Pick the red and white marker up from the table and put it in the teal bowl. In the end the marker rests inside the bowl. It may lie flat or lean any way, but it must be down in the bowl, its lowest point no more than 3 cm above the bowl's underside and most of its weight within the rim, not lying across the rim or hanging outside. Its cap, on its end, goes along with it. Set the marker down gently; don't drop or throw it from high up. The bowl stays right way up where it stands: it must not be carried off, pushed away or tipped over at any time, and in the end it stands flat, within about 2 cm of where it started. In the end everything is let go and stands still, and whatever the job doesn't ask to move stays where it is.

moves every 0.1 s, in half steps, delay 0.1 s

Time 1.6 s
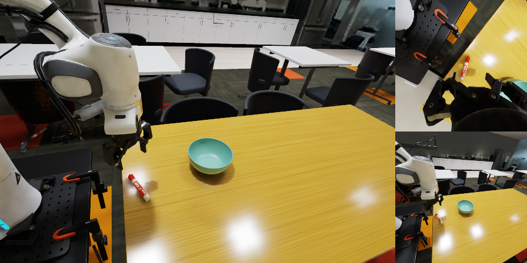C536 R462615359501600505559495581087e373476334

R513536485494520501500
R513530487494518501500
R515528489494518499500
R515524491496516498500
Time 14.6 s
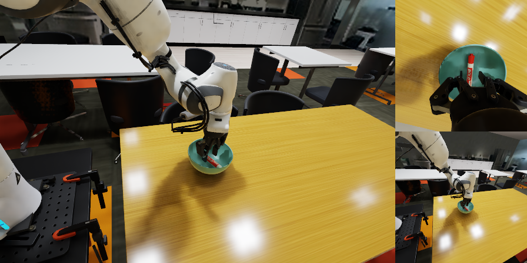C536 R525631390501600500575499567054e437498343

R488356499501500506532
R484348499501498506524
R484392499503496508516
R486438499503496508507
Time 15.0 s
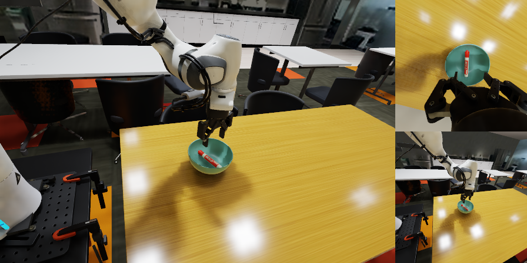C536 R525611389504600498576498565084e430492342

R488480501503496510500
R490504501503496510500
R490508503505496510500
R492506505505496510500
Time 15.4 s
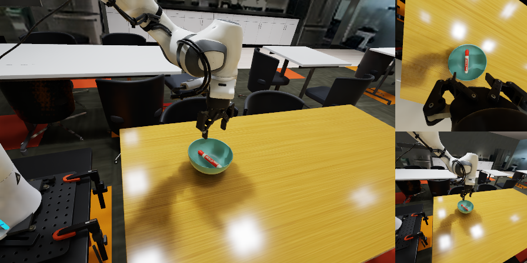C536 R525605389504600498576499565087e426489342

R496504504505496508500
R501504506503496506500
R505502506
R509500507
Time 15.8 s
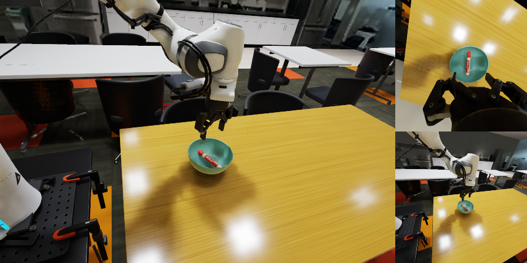C536 R523606389500600500575500567087e426489341

R509500505
R506500503
hold
hold
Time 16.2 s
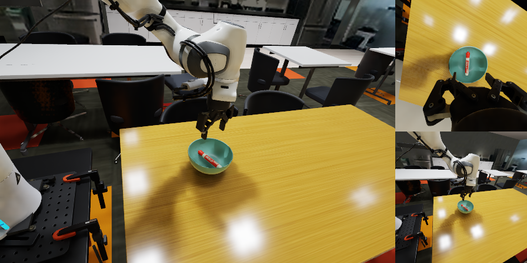C536 R524606390499600500574500567087e427490341

hold
hold
hold
hold
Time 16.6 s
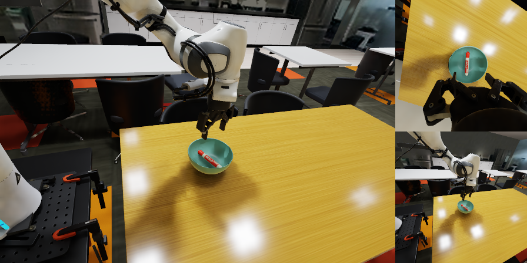C536 R524606390499600500574500567087e427490341

hold
hold
hold
hold
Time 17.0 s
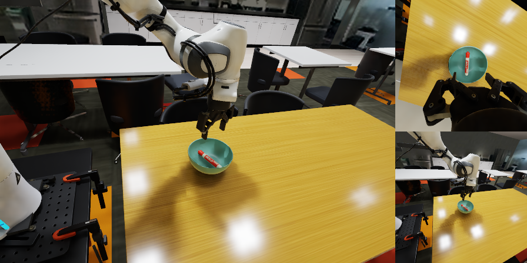C536 R524606390499600500574500567087e427490341

hold
hold
hold
hold
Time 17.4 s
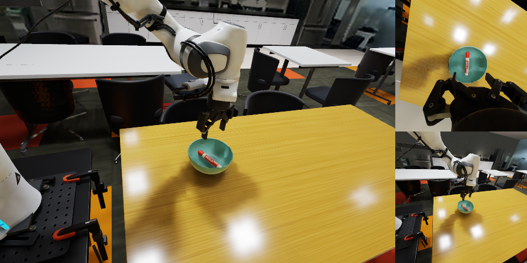C536 R524606390499600500574500567087e427490341

done
